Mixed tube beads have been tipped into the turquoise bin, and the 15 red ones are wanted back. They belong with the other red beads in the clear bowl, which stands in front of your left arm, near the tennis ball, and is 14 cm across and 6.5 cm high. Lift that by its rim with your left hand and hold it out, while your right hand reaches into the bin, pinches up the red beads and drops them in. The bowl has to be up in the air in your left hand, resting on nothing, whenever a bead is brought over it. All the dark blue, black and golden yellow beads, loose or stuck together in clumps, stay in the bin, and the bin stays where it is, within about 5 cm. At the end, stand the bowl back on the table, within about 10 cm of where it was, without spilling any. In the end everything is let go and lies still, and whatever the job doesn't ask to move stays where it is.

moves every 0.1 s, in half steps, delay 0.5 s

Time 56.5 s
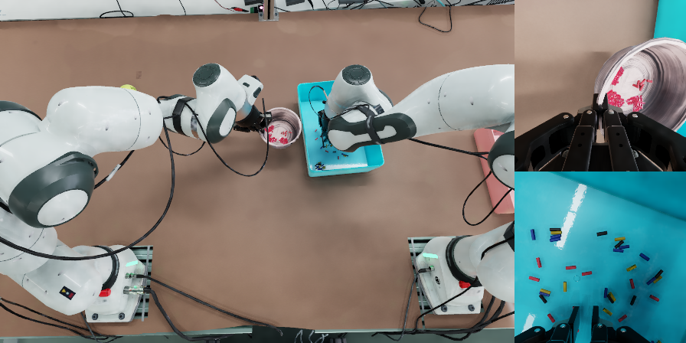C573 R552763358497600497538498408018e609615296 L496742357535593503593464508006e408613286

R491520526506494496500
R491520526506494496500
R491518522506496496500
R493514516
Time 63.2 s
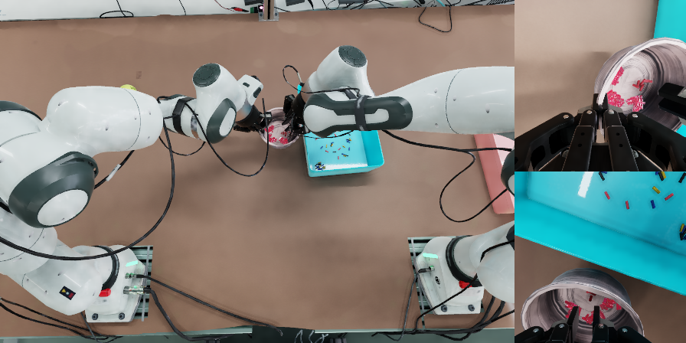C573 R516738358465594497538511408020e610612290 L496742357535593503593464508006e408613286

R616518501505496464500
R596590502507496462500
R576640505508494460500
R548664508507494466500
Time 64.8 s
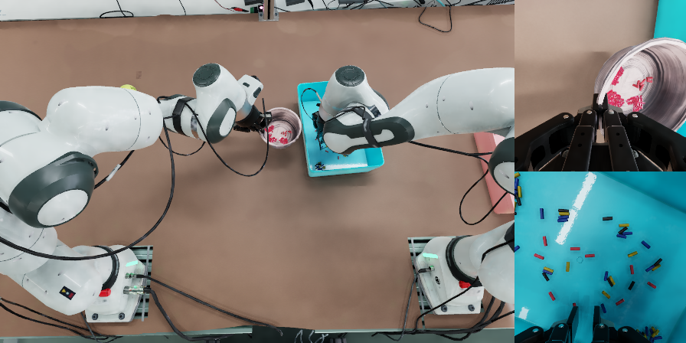C573 R548761356497600497546498411021e608615294 L496742357535593503593464508006e408613286

R485526521506498496500
R485524521506500496500
R485522521506500496500
R487520520
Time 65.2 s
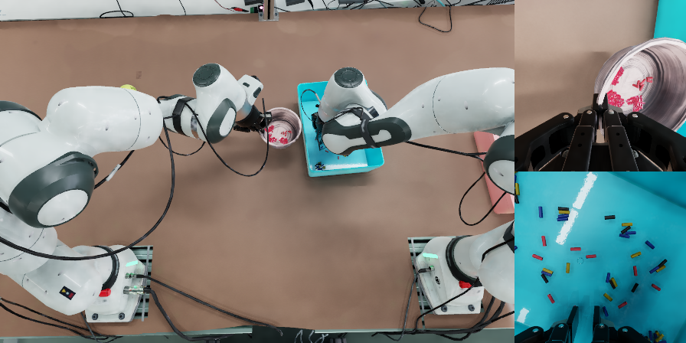C573 R547763356497600497546499411021e607616295 L496742357535593503593464508006e408613286

R489516514
R496508508
hold
hold
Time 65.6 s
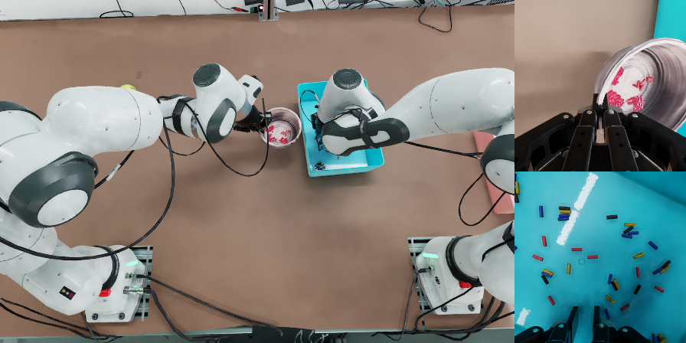C573 R547764357498600498546499411021e606617296 L496742357535593503593464508006e408613286

hold
hold
hold
hold
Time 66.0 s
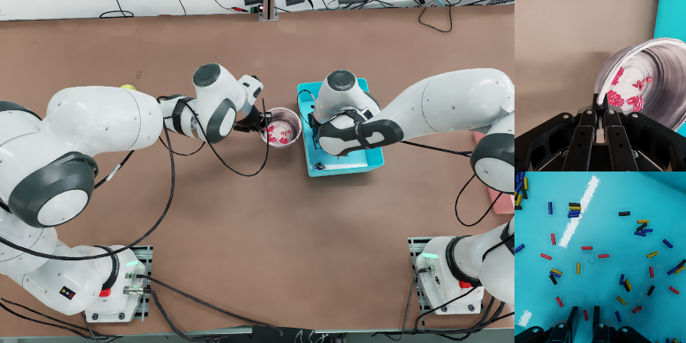C573 R545767359499600500546500411021e604619297 L496742357535593503593464508006e408613286

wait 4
R502502498500500500479
R502502498500500500479
R504502498500500500480
R502500494498500500495
R502486494
R502470494
R500432494
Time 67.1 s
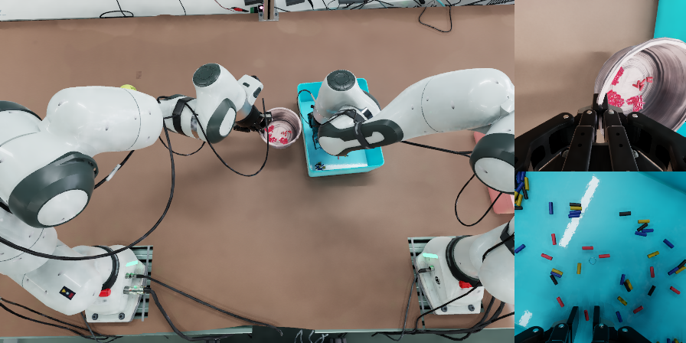C573 R545767359499600500546501411013e604619297 L496742357535593503593464508006e408613286

R500394494
R492344496
R484310495500498504498
R464300493499498516498
R449304486497498528498
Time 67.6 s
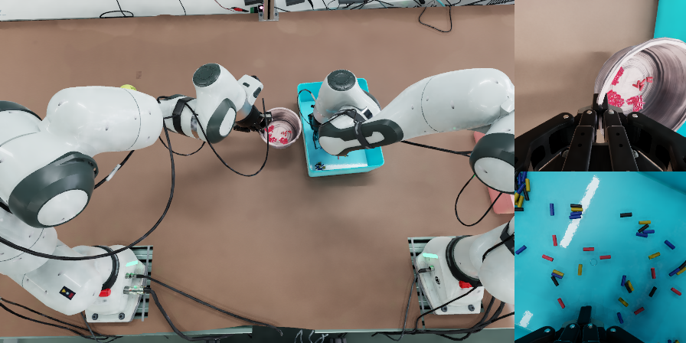C573 R545766360499600500546500411002e605618297 L496742357535593503593464508006e408613286

R425346479495498536498
R409384478492496540498
R393452482492496542498
R378502485492496542498
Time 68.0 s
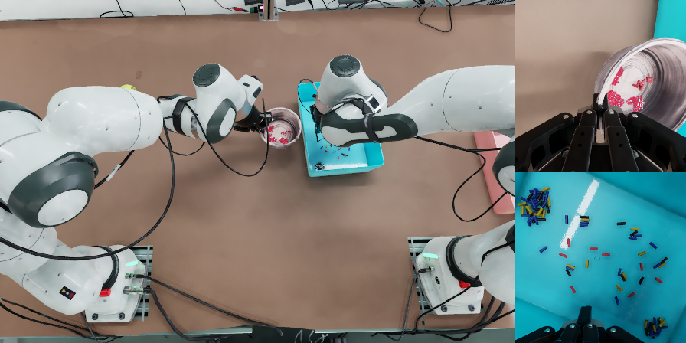C573 R545750361499600500546501411002e610612291 L496742357535593503593464508006e408613286

R388542492495496536498
R402566498495496530498
R426560503495496520498
R442544508495496516498
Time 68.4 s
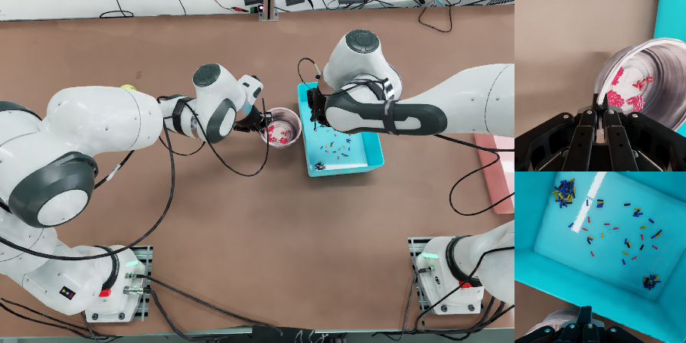C573 R535729360484599500544507411002e616606283 L496742357535593503593464508006e408613286

R454514510498498512498
R462490511498498512498
R468478507498498510498
R472474505498496510498
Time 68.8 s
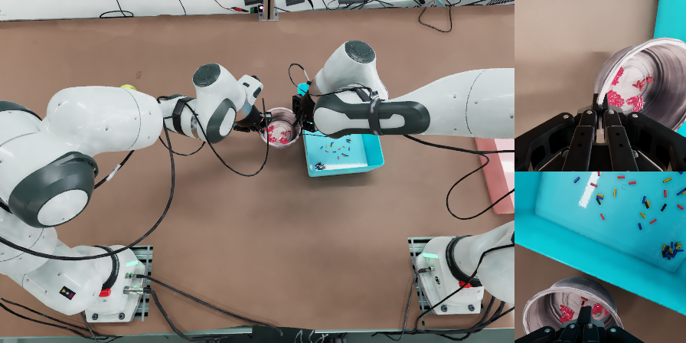C573 R522735357470596499543512411002e613609287 L496742357535593503593464508006e408613286

R474476501498496510498
R476478499498496510498
R482482499498498508498
R490488500
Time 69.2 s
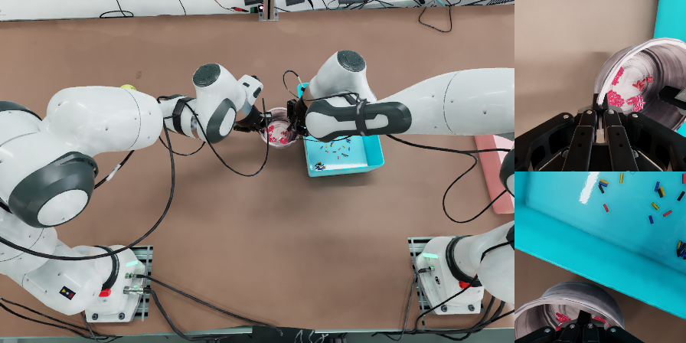C573 R519742358469595498543512411002e609613291 L496742357535593503593464508006e408613286

R496494500
hold
hold
hold
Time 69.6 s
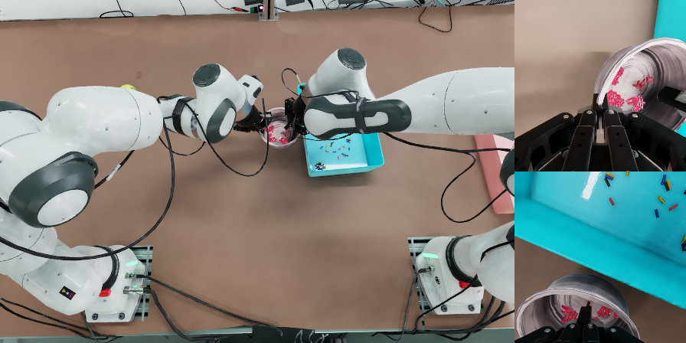C573 R516740358466594498543514411002e609613291 L496742357535593503593464508006e408613286

hold
hold
hold
R502500498500500500517
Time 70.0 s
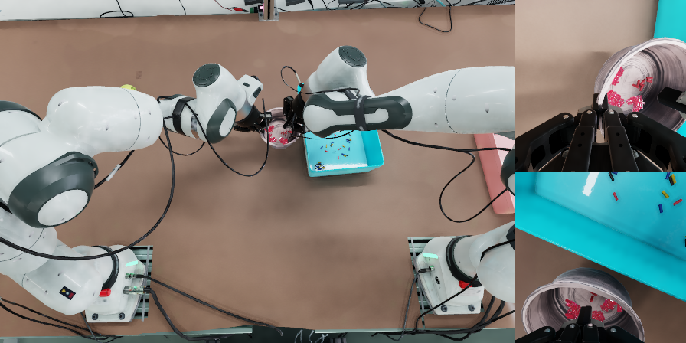C573 R515739358465593497544514411002e609613291 L496742357535593503593464508006e408613286

R502498498500500500517
R508486502500500500517
R516474505500500498505
R539448516500498496500
R563422524500498492500
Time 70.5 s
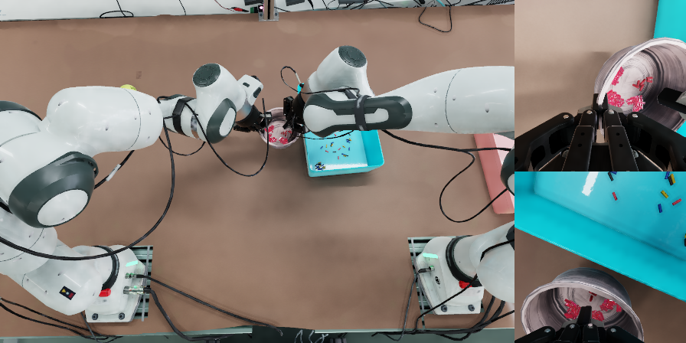C573 R515739358465593497544514411002e609613291 L496742357535593503593464508006e408613286

R603408540503496484500
R634406551507494474500
R658436560509492466500
R668466563509494462500
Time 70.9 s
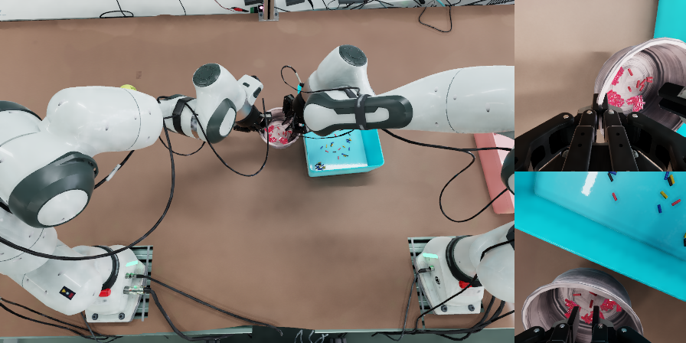C573 R516738358465593496544513411019e610612291 L496742357535593503593464508006e408613286

R658524560507494462500
R644570556508494460500
R614614545507494464500
R589646536507496468500
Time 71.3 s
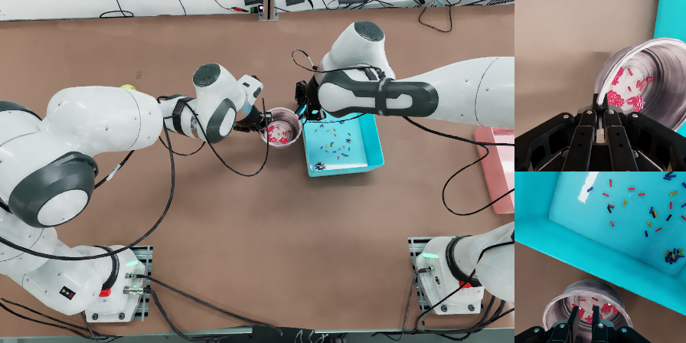C573 R528727364471595495547510412019e616608288 L496742357535593503593464508006e408613286

R557658528507498478500
R535656523507500484500
R521634519506500490500
R515610517508500492500
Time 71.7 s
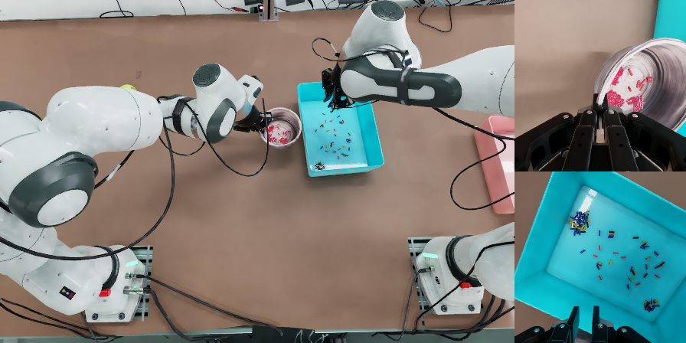C573 R551727373487599497551504414019e619607287 L496742357535593503593464508006e408613286

R511580516508500494500
R509558516508500494500
R509540516508500494500
R507528516508498494500
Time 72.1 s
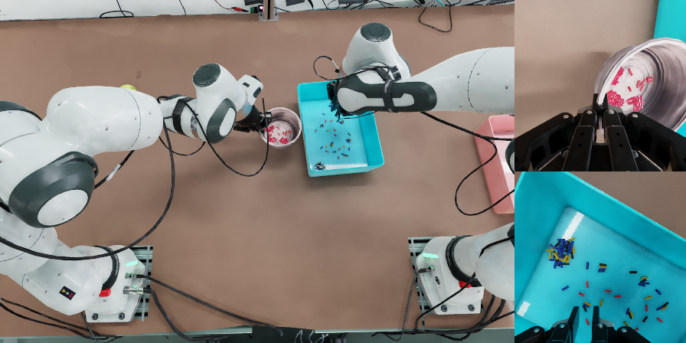C573 R559749375496600496553499415019e615613296 L496742357535593503593464508006e408613286

R507522518508498494500
R507518516508498494500
R507518516508498494500
R507518516506498494500
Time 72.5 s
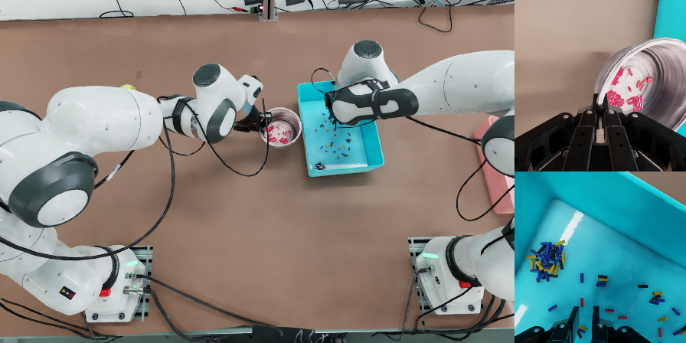C573 R560762375496600496553499415019e611618301 L496742357535593503593464508006e408613286

R507516516506500494500
R507514518506500494500
R505512518508500494500
R505510518508498494500
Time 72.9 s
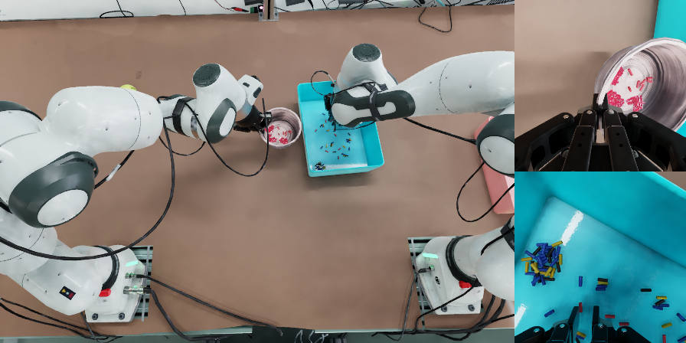C573 R560764375496600496553499415019e610620303 L496742357535593503593464508006e408613286

R505510518508498494500
R505508516508498494500
R503508514506500496500
R502506508
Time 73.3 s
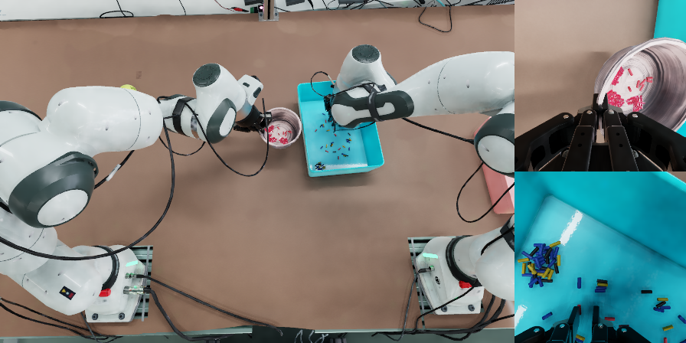C573 R560765375497600496553499415019e610620303 L496742357535593503593464508006e408613286

R500504504
hold
hold
hold
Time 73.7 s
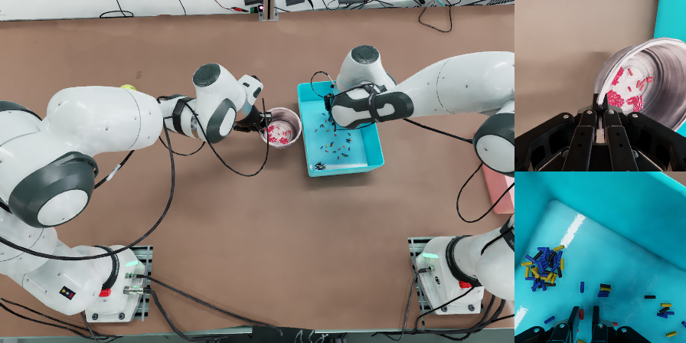C573 R561766376498600498553500415019e610621303 L496742357535593503593464508006e408613286

hold
R500502500500500500481
R500502500500500500481
R500502500500500500481
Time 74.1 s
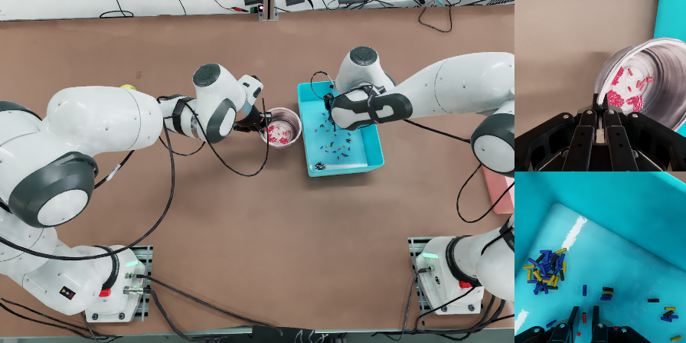C573 R561767377499600500553500415019e609621304 L496742357535593503593464508006e408613286

R502500498
R502484496
R502468494
R499424486
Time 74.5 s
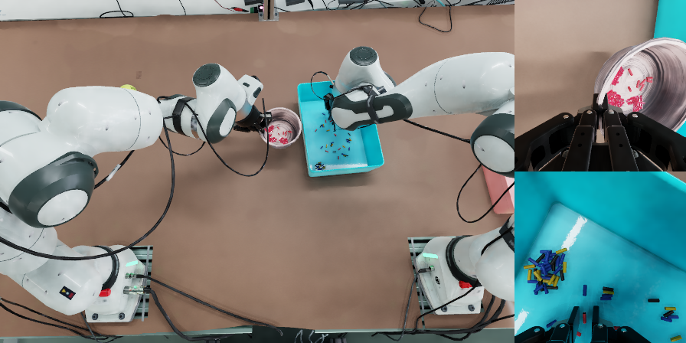C573 R561766377499600500553501415011e609621304 L496742357535593503593464508006e408613286

R497382478
R486336461
R476304449
R451304434498500510498
R429316425497500518498
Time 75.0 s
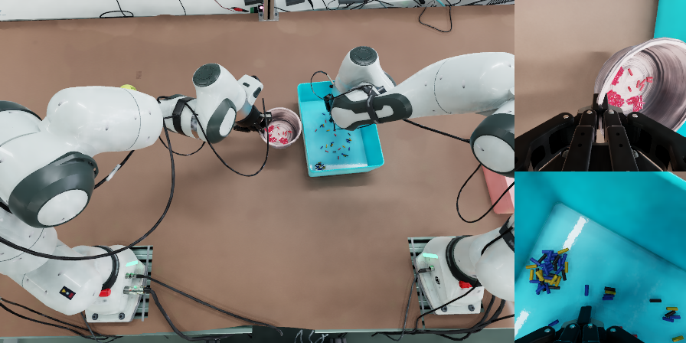C573 R560766378498600500553501415002e610620303 L496742357535593503593464508006e408613286

R395364420495500532498
R367408415492500542498
R353472418490500544498
R349516428492498544498
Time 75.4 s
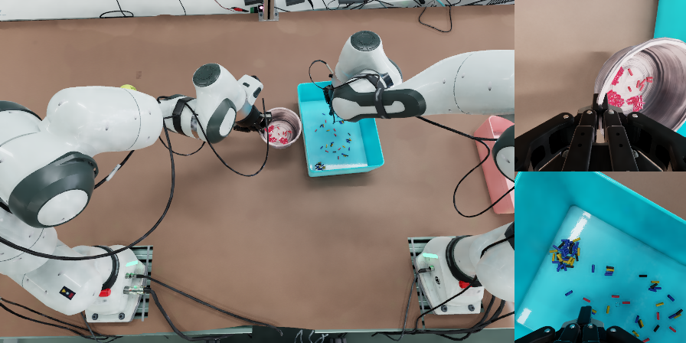C573 R556747376498600500553501415002e613614296 L496742357535593503593464508006e408613286

R374552445493496536498
R395572460495496528498
R431568475495496518498
R453554484498498512498
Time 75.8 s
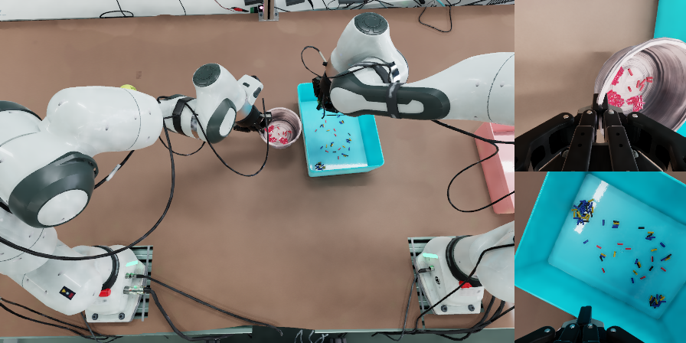C573 R539727368484599500551508415002e617607286 L496742357535593503593464508006e408613286

R468524491498498510498
R476500495498498510498
R482484495498496508498
R486480495498496508498
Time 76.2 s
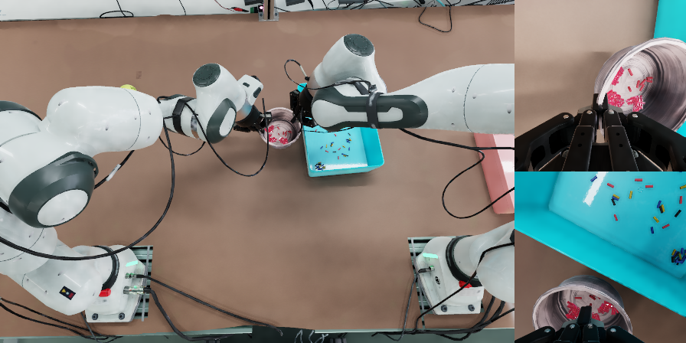C573 R520734360469595498550514414002e612610288 L496742357535593503593464508006e408613286

R488482494498496508498
R490484492498496508498
R492486492498496506498
R496488494
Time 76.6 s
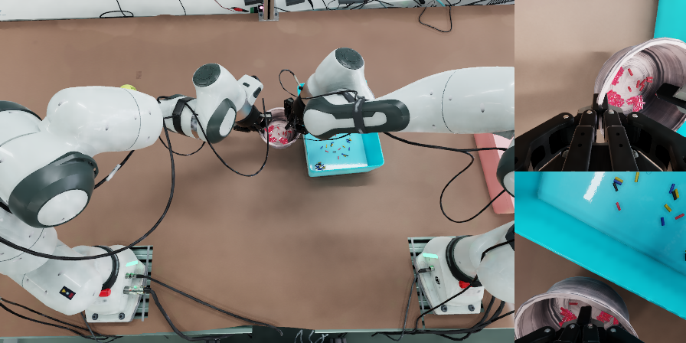C573 R517741359468595498549515414002e608613292 L496742357535593503593464508006e408613286

R502490494
R504492496
R506494496
R506494496
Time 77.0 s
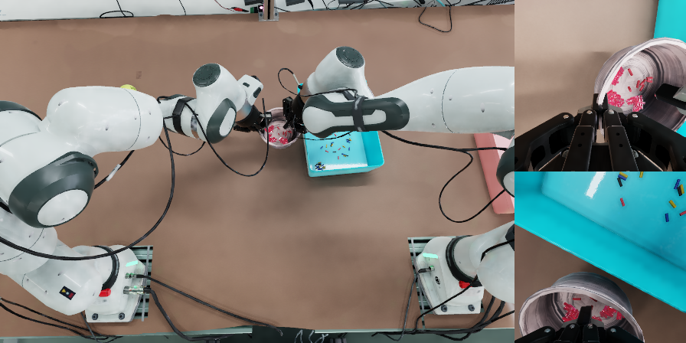C573 R515740359466594497550516415002e608613292 L496742357535593503593464508006e408613286

R506496496
R504498496
R504502496
R504502496
